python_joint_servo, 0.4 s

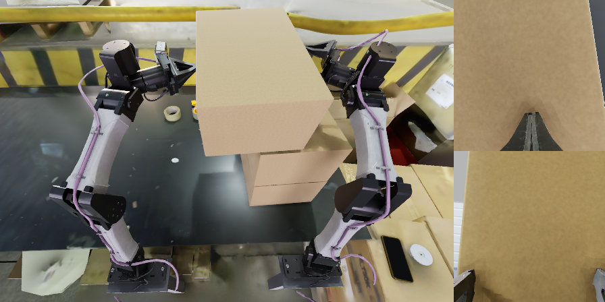R joints -11 104 121 -8 -67 93, 460 -239 559, 55 83 6, 10 1 -99, 89. L joints -12 105 127 -20 52 -74, 433 81 563, 44 -90 2, -29 -12 95, 0. Camera -98 -6 839, 63 -1 -78, -2 -100 0
right.servo_j([-0.189, 1.819, 2.105, -0.136, -1.170, 1.626])
right.gripper.move(0.089)
left.servo_j([-0.217, 1.827, 2.214, -0.343, 0.900, -1.288])
left.gripper.move(0.000)

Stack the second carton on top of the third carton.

right.servo_j([-0.261, 1.824, 2.170, -0.001, -1.368, 1.732])
left.servo_j([-0.364, 1.868, 2.161, -0.033, 0.720, -1.195])
